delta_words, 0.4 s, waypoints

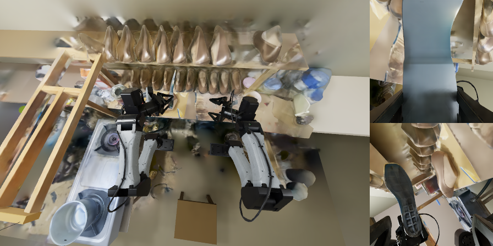R 127 531 267, -76 35 54, 3 86 -50, 87. L -98 470 277, 70 43 58, 38 -90 21, 53. Camera 718, -4 95 31, 100 4 0

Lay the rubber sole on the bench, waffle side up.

R right 0 tipaway 0 open 1 L right 82 down 31 near 16 tipnear 12 cw 10 tipright 19 close 10
